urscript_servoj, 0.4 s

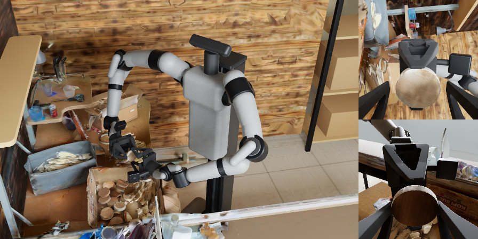R joints -40 77 -81 -103 51 -55 -40, 376 -129 206, 24 97 -1, 97 -24 9, 49. L joints -49 40 -77 -101 121 28 -32, 378 -113 207, -3 -100 1, -8 2 100, 67. Torso joints 584. Base. Camera 1260 843 1267, -64 -52 -56, -63 77 0
servoj([-0.7000, 1.3422, -1.4134, -1.7999, 0.8836, -0.9539, -0.6997]) # right
rq_move(117) # right
servoj([-0.8480, 0.7065, -1.3426, -1.7607, 2.1202, 0.4841, -0.5572]) # left
rq_move(66) # left
set_torso([0.584])
set_base([0.000, 0.000, 0.0000])

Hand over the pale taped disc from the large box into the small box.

servoj([-0.6971, 1.3731, -1.4134, -1.7930, 0.9166, -0.9765, -0.7648]) # right
rq_move(135) # right
servoj([-0.8524, 0.7388, -1.3419, -1.7660, 2.1146, 0.4962, -0.5819]) # left
set_base([0.000, 0.000, -0.0001])
